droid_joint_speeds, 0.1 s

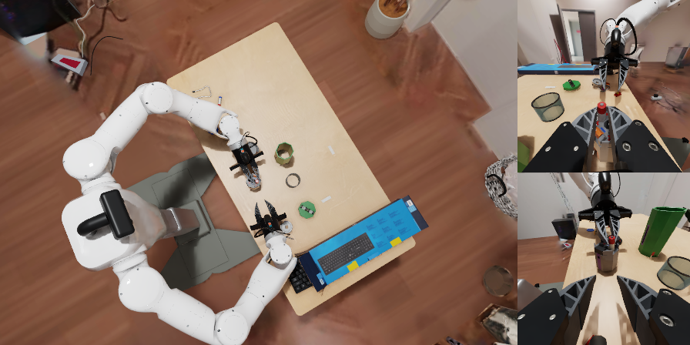R joints -24 -34 -12 -77 56 -15 49, 423 -119 69, 7 86 -51, 100 -9 0, 36. L joints 13 -58 36 -68 -80 -29 -41, 445 -21 86, 4 -94 -33, -100 -4 1, 13. Camera 388 -162 1407, 6 12 -99, 90 -43 0

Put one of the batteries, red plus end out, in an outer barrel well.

[0.00, 0.00, 0.00, 0.00, 0.00, 0.00, 0.00, 0.58, 0.01, -0.01, 0.00, 0.01, 0.00, 0.00, 0.00, 1.00]
